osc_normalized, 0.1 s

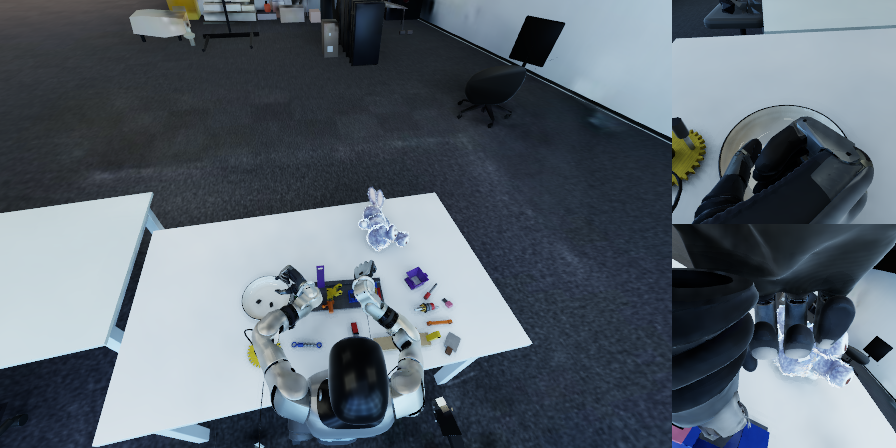R 391 -99 117, 13 -35 -93, -98 -18 -7, 31, tips 5 -75 136, 5 -119 134, 13 -77 86, 27 -80 86, 39 -82 70. L 378 225 117, -10 90 -41, 99 10 -2, 41, tips 6 66 136, 2 121 134, 10 78 85, 25 81 82, 38 84 71. Camera -129 50 1011, 66 -4 -75, -4 -100 2

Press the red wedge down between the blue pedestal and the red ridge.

[-0.006, 0.007, 0.031, -0.078, -0.057, 0.180, 0.19, 0.000, 0.000, 0.000, 0.000, 0.000, 0.000, 0.000, 0.000, 0.000, 0.000, 0.000, 0.000, 0.000, 0.000, 0.000, 0.000, 0.000, 0.000, 0.000, 0.000, 0.000, -0.10, 0.000, 0.000, 0.000, 0.000, 0.000, 0.000, 0.000, 0.000, 0.000, 0.000, 0.000, 0.000, 0.000, 0.000, 0.000]
